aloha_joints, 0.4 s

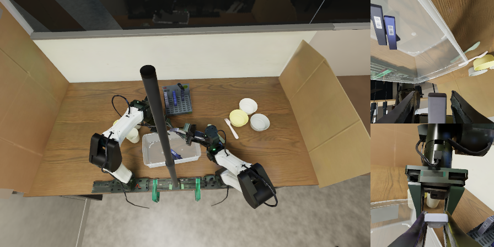R joints 28 59 15 43 -40 -15, 224 -12 227, 38 93 -2, 90 -36 23, 18. L joints -24 92 75 -63 40 -87, 249 26 174, -14 -63 -77, 89 -42 18, 40. Camera -166 -43 1007, 48 -2 -88, -4 -100 0
[-0.418, 1.607, 1.309, -1.097, 0.690, -1.522, 0.43, 0.493, 1.037, 0.269, 0.753, -0.705, -0.266, 0.19]

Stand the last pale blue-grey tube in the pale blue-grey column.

[-0.336, 1.578, 1.352, -1.237, 0.697, -1.098, 0.44, 0.490, 1.058, 0.255, 0.774, -0.717, -0.263, 0.05]
